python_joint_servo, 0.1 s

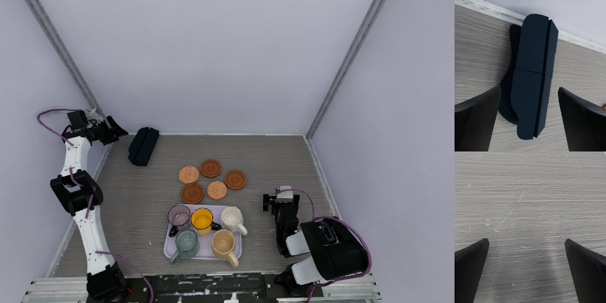R joints 10 89 4 71 18 -5, 323 -302 57, 96 -13 -23, -10 -98 14, 89. L joints 22 149 145 -37 34 -13, 625 445 135, 79 -29 -54, 6 -85 53, 69. Camera -69 -41 864, 63 -4 -78, -3 -100 3
right.servo_j([0.177, 1.551, 0.077, 1.239, 0.307, -0.080])
right.gripper.move(0.089)
left.servo_j([0.378, 2.602, 2.535, -0.644, 0.591, -0.225])
left.gripper.move(0.069)

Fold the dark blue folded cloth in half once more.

left.servo_j([0.324, 2.363, 2.260, -0.604, 0.395, -0.035])
left.gripper.move(0.070)
